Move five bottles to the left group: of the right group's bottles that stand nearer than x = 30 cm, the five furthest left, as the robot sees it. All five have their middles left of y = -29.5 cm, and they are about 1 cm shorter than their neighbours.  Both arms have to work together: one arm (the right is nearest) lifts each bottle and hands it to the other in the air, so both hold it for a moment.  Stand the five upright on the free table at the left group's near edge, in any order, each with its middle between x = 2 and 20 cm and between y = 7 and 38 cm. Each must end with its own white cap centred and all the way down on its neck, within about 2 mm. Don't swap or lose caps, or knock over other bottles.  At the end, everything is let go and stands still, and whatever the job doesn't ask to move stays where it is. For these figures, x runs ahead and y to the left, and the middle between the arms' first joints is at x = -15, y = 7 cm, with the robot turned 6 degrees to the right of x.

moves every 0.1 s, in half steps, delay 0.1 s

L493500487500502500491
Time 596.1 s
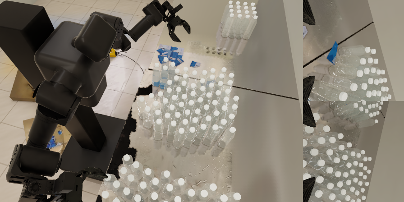C556 R464691281580559509514497401095e375703317 L556723515562557447432507427095e450710500

L486500472500502500491
L474504452498506500492e457506498
L468504439498508498495e445504501
L463510438500508500500
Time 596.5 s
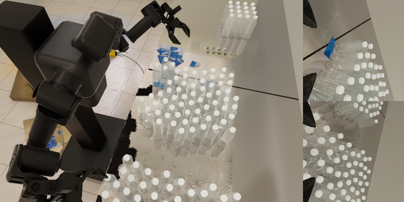C556 R464691281580559509514497401095e375703317 L553722508561556444430507429086e446711499

L463508434500510500500
L465504434498510500500
L465504434498510500500e451498499
L467504433498512498500e448494504
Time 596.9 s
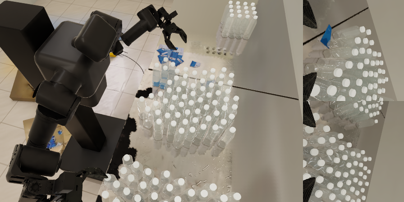C556 R464691281580559509514497401095e375703317 L546723495558555440426506433086e438714496

L461510436500512500500
L463506434498512500500
L465504434496514499500e460496496
L465502434496514499500e460490504
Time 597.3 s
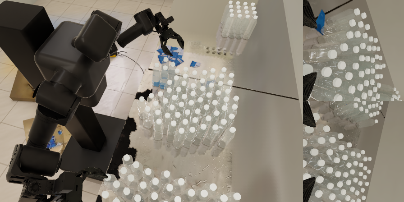C556 R464691281580559509514497401095e375703317 L539723481554553434420506440086e429713494

L463508436498512500500
L462506432498514500500
L464504432498514498500
L465502434496516499500e468488504
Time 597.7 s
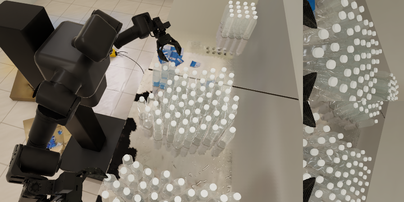C556 R464691281580559509514497401095e375703317 L532724468547551429415505447086e423712494

L463502434496516499500e467484510
L461506436498516500500
L462504432496516501500
L464504432496514501500
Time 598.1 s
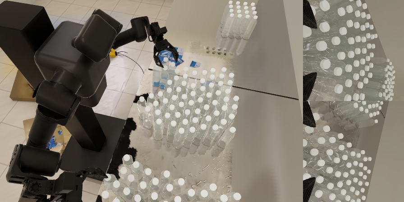C556 R464691281580559509514497401095e375703317 L525724455540549422410505457086e417711494

L465502434496514499500e478486511
L465502434496516499500e481482518
L459506437498518500500
L463504434496516501500
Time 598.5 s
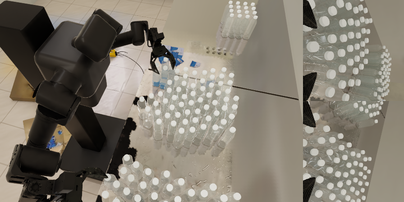C556 R464691281580559509514497401095e375703317 L518725442531546417406504466086e414709494

L465502434496516501500
L462502432496516499500e495488517
L463502434496516499500e498486523
L459504435496518503500
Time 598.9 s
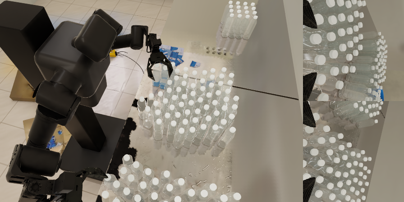C556 R464691281580559509514497401095e375703317 L511725429523543413403503477086e413708495

L462502432496516501500
L465500434496514499500
L463498434496516501500
L465500434496516501500e518502511
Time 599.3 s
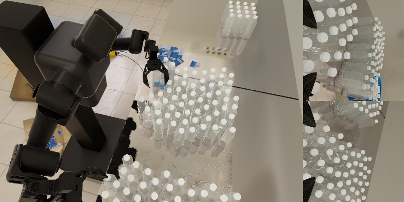C556 R464691281580559509514497401095e375703317 L504726416513541410401502487086e413708496

L465498434496514499500
L463500434496514501500
L463498434496514501500
L465498434496514501500
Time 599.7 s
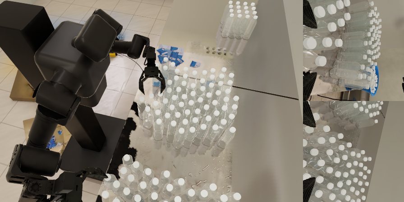C556 R464691281580559509514497401095e375703317 L497726402504539408400501496086e417709497

L465500434496514501500
L465500434496514501500
L463500434496512501500
L465500436498510500500
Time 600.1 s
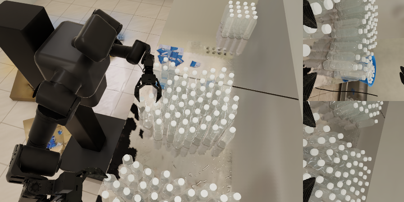C556 R464691281580559509514497401095e375703317 L490726389495537407400501506086e421711495

L465502436498510500500
L465494434496510501500
L465490437496510501500
L480490461498506500500
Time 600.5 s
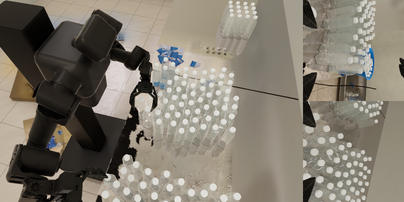C556 R464691281580559509514497401095e375703317 L483727377489535407401500512086e425714491

L480478461498504500500
L475462448
L474456448
L478466460
